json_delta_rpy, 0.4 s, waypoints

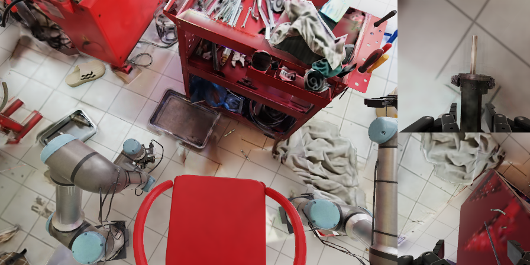R 380 -689 625, 49 0 -87, -2 100 -1, 87. L 409 297 48, 0 -1 -100, -100 0 0, 42. Camera 64 29 1454, 32 -4 -95, -14 -99 0

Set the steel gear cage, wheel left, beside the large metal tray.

{"left": {"position": {"x": 0.4, "y": 0.5, "z": -16.9}, "grip": 0.02}}
